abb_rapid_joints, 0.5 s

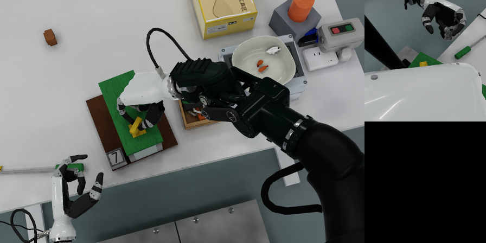R joints 73 -5 1 40 -81 24 26, 442 12 192, -58 50 -65, 73 67 -13, 11, tips -26 128 157, -33 165 176, -33 125 126, -53 131 115, -72 137 105. L joints 5 9 -55 -77 68 24 -29, 389 124 157, 44 -85 27, 89 46 0, 44, tips 29 111 194, 30 190 204, 39 130 153, 60 135 147, 81 139 140. Camera 155 -14 1118, 28 -7 -96, -25 -97 0
T_ROB_R: MoveAbsJ [73.4,-4.7,1.2,40.1,-81.1,23.7,25.9], vmax, fine, tool0;
T_ROB_R: g_MoveTo 11.1;
T_ROB_R: Set_thumb [-26.3,128.3,157.2];
T_ROB_R: Set_index [-33.0,165.3,176.2];
T_ROB_R: Set_middle [-33.5,125.4,125.8];
T_ROB_R: Set_ring [-52.8,130.8,114.9];
T_ROB_R: Set_little [-72.5,136.9,105.3];
T_ROB_L: MoveAbsJ [5.5,9.0,-55.3,-77.4,67.9,23.6,-29.2], vmax, fine, tool0;
T_ROB_L: g_MoveTo 43.7;
T_ROB_L: Set_thumb [28.7,110.8,194.2];
T_ROB_L: Set_index [30.3,189.9,203.9];
T_ROB_L: Set_middle [38.5,130.1,152.8];
T_ROB_L: Set_ring [60.2,135.3,146.8];
T_ROB_L: Set_little [81.4,139.3,140.3];

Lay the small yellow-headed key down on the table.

T_ROB_R: MoveAbsJ [69.5,-11.2,6.3,58.2,-73.1,19.3,1.9], vmax, fine, tool0;
T_ROB_R: g_MoveTo 0.0;
T_ROB_R: Set_thumb [-26.3,128.1,157.3];
T_ROB_L: g_MoveTo 41.9;
T_ROB_L: Set_thumb [28.6,110.6,194.2];
T_ROB_L: Set_index [30.3,190.1,203.8];
